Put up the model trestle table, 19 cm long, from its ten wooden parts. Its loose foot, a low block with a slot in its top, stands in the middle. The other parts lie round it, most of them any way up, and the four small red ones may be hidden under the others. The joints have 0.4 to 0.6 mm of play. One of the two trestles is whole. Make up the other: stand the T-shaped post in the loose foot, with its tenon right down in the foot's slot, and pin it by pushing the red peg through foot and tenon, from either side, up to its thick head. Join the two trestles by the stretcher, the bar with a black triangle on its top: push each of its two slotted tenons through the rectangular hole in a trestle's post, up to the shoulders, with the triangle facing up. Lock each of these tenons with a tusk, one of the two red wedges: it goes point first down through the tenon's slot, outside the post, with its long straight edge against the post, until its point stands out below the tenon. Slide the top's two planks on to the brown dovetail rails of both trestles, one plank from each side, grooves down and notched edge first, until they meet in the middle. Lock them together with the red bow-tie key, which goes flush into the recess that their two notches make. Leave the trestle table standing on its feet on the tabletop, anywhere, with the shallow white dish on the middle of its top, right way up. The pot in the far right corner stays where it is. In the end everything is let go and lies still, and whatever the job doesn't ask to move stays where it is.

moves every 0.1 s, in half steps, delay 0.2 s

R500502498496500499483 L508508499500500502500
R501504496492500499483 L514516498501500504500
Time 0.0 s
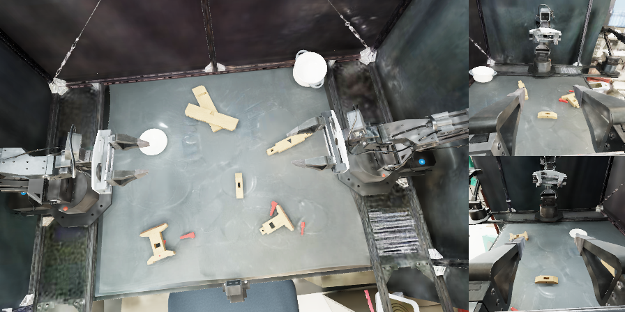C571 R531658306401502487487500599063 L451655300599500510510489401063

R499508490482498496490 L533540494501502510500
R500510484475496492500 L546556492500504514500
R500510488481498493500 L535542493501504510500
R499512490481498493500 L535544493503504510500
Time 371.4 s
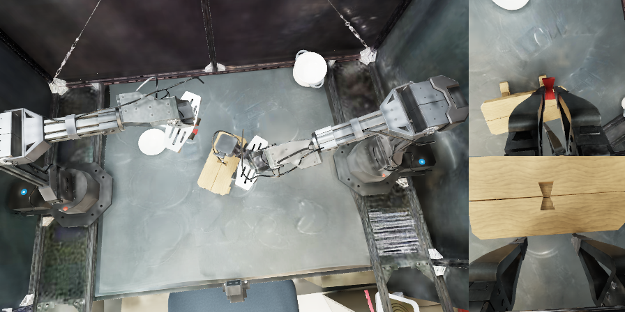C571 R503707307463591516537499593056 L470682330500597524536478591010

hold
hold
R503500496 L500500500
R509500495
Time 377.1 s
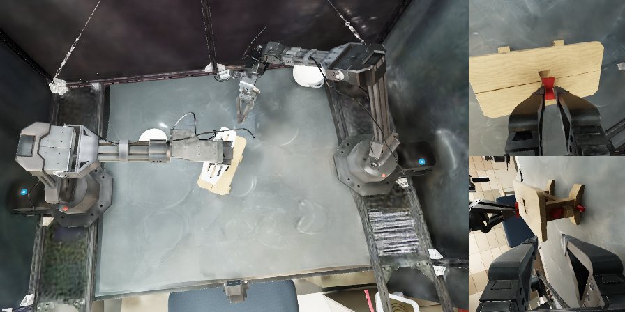C571 R504702342466540415515591538028 L492698314500597523536478591010

R497488490
R499492490
R501492490
R503494494
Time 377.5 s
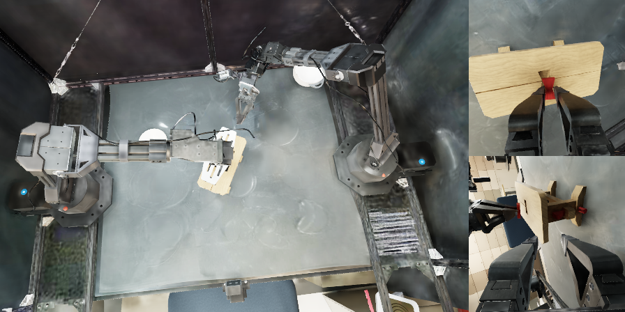C571 R503702341466540415514592537028 L492698314500597523536478591010

R502494498
R502494500
R502494500
hold
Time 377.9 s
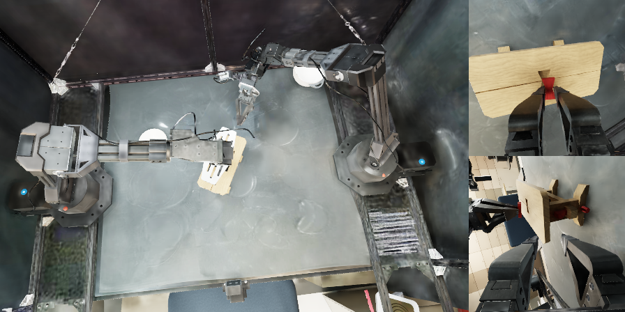C571 R503702340466539414513592536028 L492698314500597523536478591010

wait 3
R496502497
R497504494
R490508484
R485512474500496500500
R482512467
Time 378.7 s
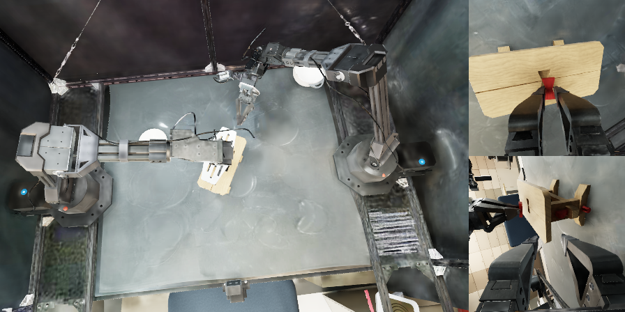C571 R503701340466539414513592537028 L492698314500597523536478591010

R486514470
R487516476
R490516483
R492516485
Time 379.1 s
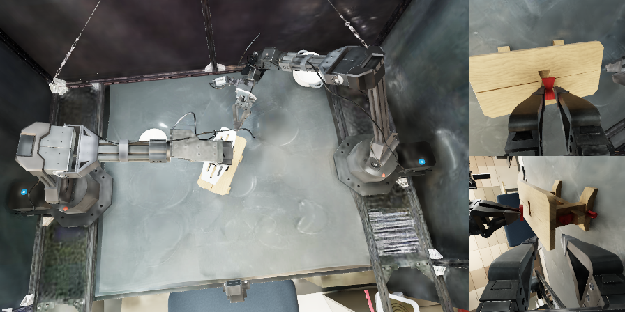C571 R501702335467539414512592537028 L492698314500597523536478591010

R494516483499498496500
R494518483
R494516485
R495516489
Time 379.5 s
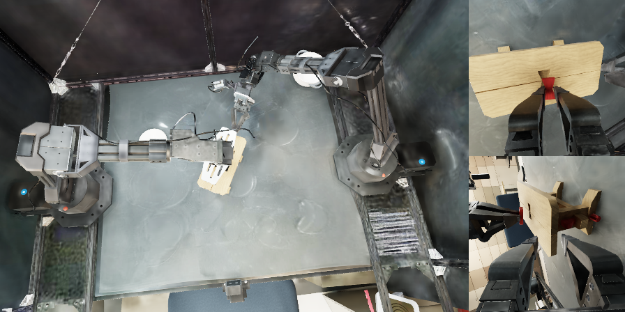C571 R500703333468539414511592538028 L492698314500597523536478591010

R497516494
R499516496
R501516496
R500514498
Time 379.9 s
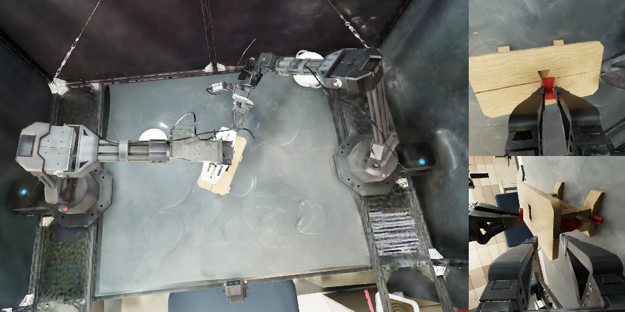C571 R499703331468540414511592538028 L492698314500597523536478591010

R500514498
R498512498
R498508498
hold
hold
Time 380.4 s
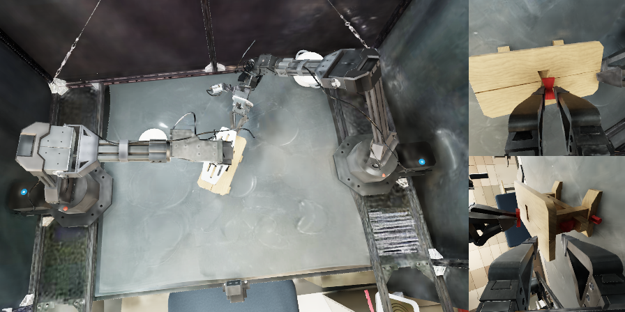C571 R499705331469539414513592537028 L492698314500597524536478591010

hold
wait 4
R500498500500500502472
R500498500500500502472
R500500500500500500486
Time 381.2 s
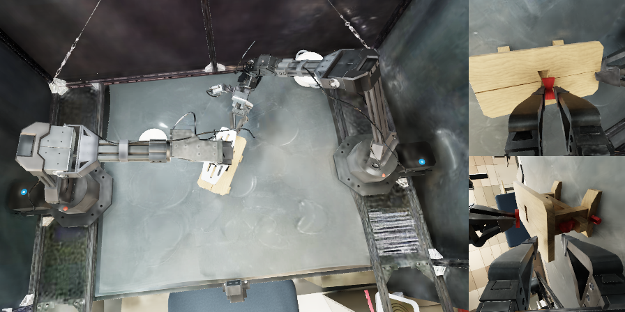C571 R499705331469539414513592537022 L492698314500597524536478591010

R500500500500500500488
R500500500500500500488
R500500500500500500488
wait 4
L498502502
L498504502
L497508504
L494514503500500498491
L494512503
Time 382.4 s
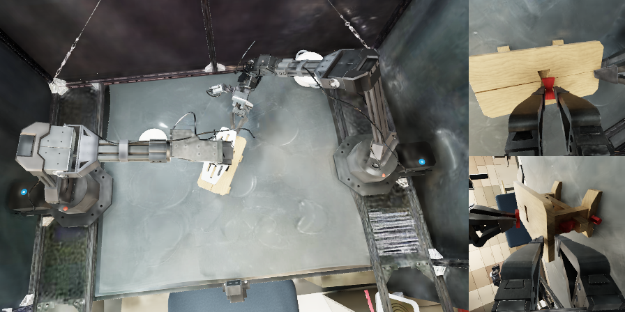C571 R499705331469539414513592537013 L492698314500597524536478591010

L495506503
L495500505
L495498503
L497496504
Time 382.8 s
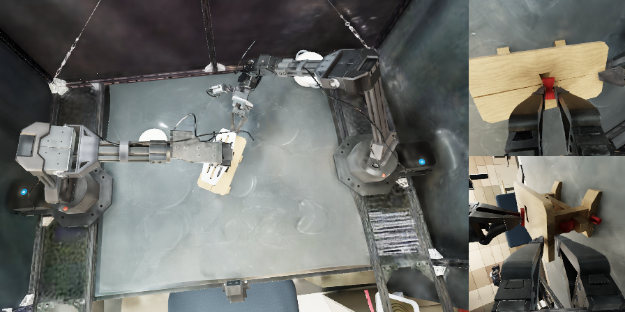C571 R499705331469539414513592537013 L492701314501597523536478590010

L495496503
L495496503
L497494504
L499492504
L499494504
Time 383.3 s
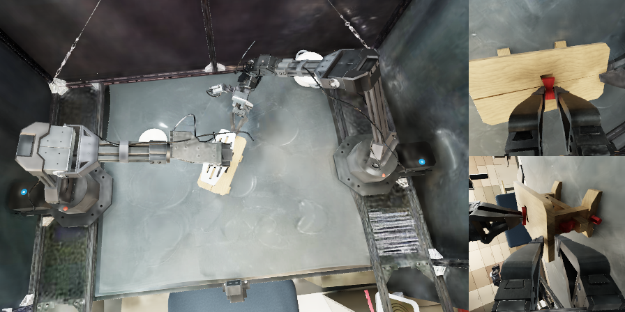C571 R499705331469539414513592537013 L491701314501597524536478591010

L500496502
hold
hold
hold
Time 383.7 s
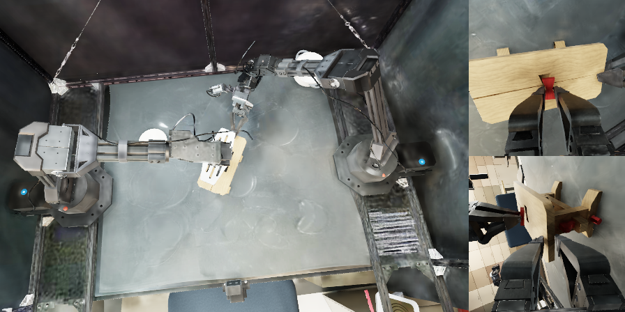C571 R499705331469539414513592537013 L491700314501597524536478591010

hold
L500502498
L501504496
L501508496500498502491
L501510494
L501510494
L503510496
L503508494
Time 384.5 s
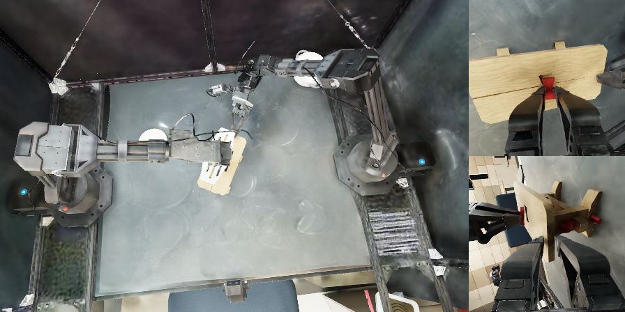C571 R499705331469539414513592537013 L491700314501597524535477591010

L503510494
L503510492
L503510494
L503508496
L503506496
L503502496
hold
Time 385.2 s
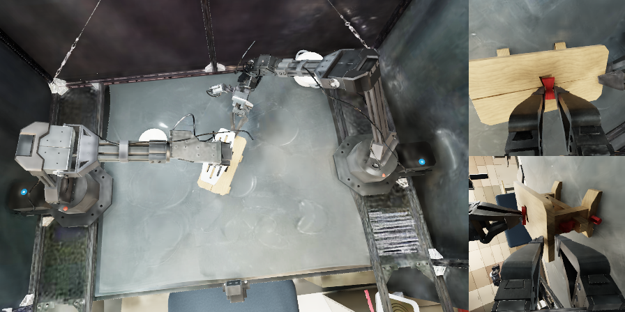C571 R499705331469539414513592537013 L491701314500597524535478591010

hold
hold
hold
hold
hold
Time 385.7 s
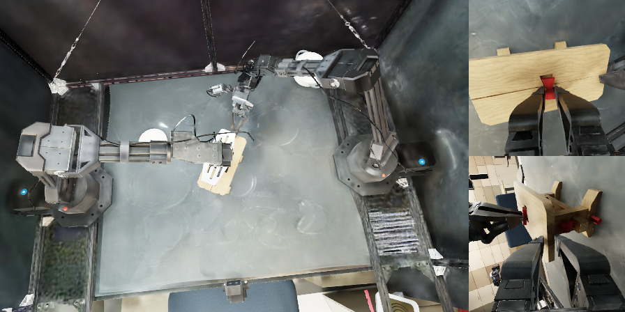C571 R499705331469539414513592537013 L491701314500597524535478591010

hold
L498502500
L496500501
L492502499502500502491
L490502499501500504491
L488502496
L490502499
L492504499
L492502499
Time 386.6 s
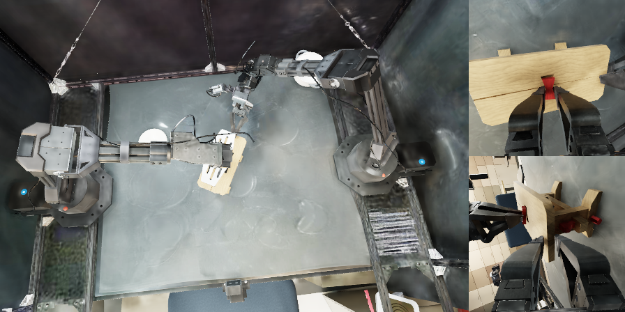C571 R499705331469539414513592537013 L491701314500597524535477591010

L492502499
L492502499
L496500499
hold
L496498497
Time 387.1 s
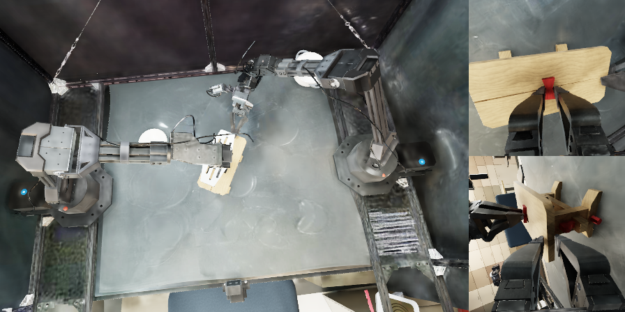C571 R499705331469539414513592537013 L490702314499597524535478591010

L498496498
L496498497
L498498498
hold
L500500500497500504491
L500502502495500507491
L502504502490500513491
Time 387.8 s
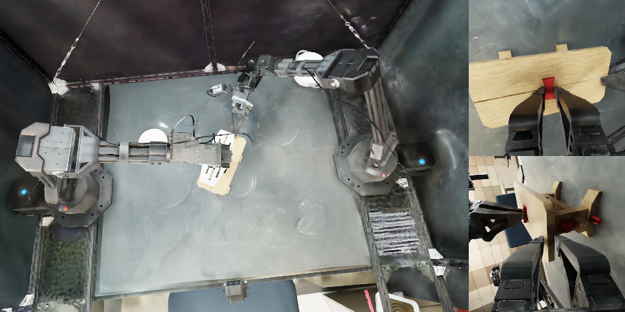C571 R499705331468539414513592537013 L490702314499597524535478591010

L503510506485500518491
L505510509483498520491
L506510513483498518491
L506510515486498514491
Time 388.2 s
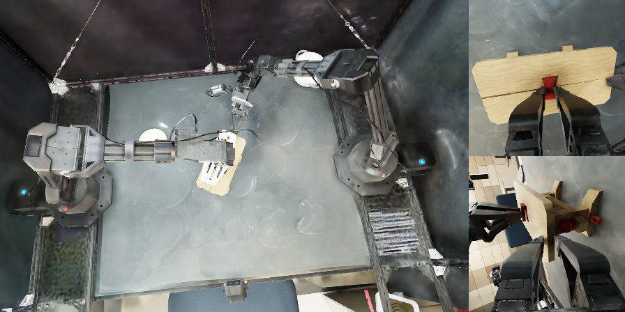C571 R499705331468539413513592537013 L489701312491598518538487592010

L506510515488498511491
L508510515493498507491
L508506515
L508508515
